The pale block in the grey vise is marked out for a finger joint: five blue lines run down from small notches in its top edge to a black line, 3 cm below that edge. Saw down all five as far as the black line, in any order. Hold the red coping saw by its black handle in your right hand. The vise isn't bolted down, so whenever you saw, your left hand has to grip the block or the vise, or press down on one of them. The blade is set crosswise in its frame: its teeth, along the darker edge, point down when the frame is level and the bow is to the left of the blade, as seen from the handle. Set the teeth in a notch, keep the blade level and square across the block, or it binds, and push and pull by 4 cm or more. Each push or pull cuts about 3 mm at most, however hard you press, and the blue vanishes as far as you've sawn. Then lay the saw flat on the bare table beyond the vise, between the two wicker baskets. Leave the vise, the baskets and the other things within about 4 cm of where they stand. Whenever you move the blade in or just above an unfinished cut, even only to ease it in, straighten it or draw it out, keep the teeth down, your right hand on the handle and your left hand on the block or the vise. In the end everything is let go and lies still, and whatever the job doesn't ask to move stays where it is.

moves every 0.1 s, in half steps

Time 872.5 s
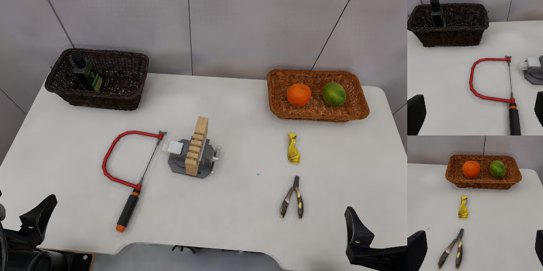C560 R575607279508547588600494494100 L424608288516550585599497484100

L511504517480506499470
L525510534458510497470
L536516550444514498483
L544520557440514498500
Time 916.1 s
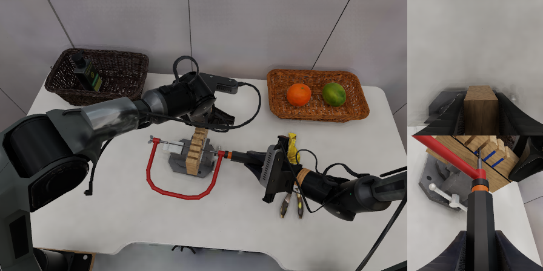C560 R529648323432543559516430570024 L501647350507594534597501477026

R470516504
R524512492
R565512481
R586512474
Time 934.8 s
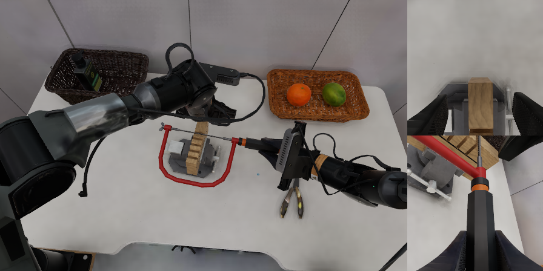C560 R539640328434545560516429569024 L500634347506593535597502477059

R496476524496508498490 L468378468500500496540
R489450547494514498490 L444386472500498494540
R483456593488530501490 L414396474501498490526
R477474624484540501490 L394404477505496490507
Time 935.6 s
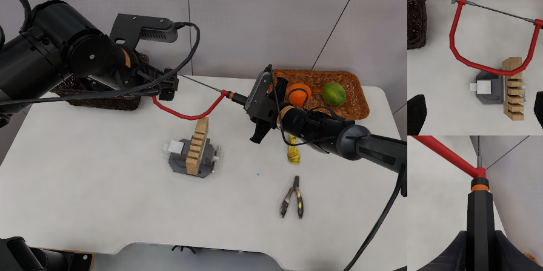C560 R531636360458554573539439569024 L471598337515588545598494479099

R481560602484536501490 L381450432513498487500
R485588569490524499490 L382458426515498487500
R491606537494512498490 L388470416519498489500
R492606523 L391480408521498488500
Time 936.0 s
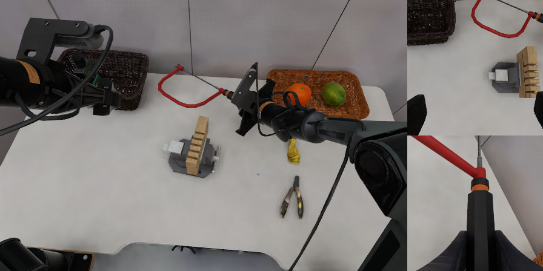C560 R530650369469561573549444567024 L452590326519583552597490480099

R491582517 L401498399523496490500
R491566513508498499490 L406512394525496490500
R493558509506498500490 L420532395528496494500
R494558506 L430546397530496496500
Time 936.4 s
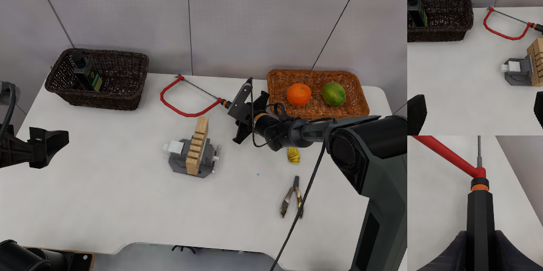C560 R529664371469560574549444567024 L433590305522571567597488480099

R496538504 L447560406534494498500
R496518504 L456574417534492502500
R496502504 L475584434534494506500
R498498504 L488590447534496506500
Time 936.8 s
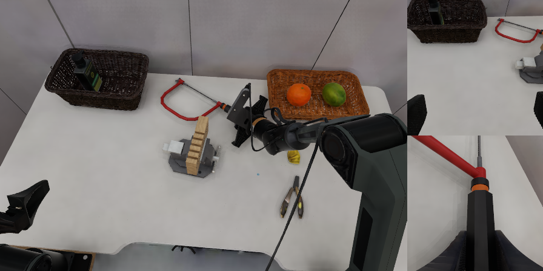C560 R529668371469560574549443566024 L424603290516556581599495484099

R498500504 L496562472522498504500
R498500504 L503530492512500501500
L506506502
L508502503
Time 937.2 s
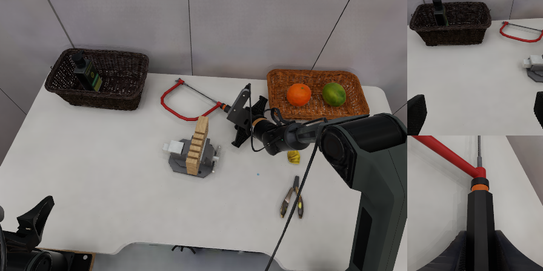C560 R529668371469560574549443566024 L423608287514551585599499484099

R498498504 L506502506
R498496504 L506500506
R498496502 L504500504
R500496502 L504500502
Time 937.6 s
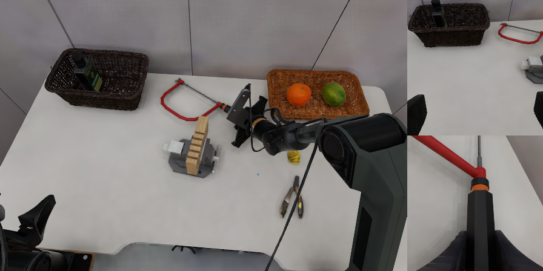C560 R529668371469560574549443566024 L424608288515550585599498484099

R500498502
R498498502
R500498502
hold
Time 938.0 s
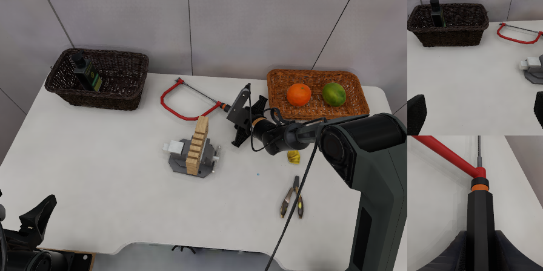C560 R529668371469559574549443566024 L424608288516550585599497484099

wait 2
R500504500504500498490
R500508500508500497490
R500508500506500498514
R500508496502500500505
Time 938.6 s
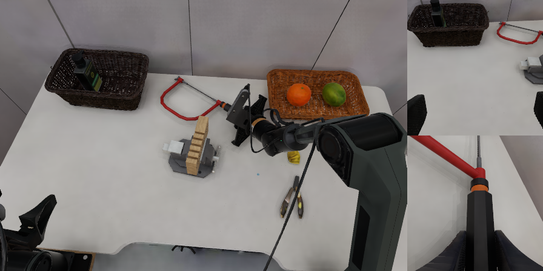C560 R529668373469556577547439564029 L424608288515550585599497484099

R499508492
R501512490
R503514488494500498500
R501516488494500498500
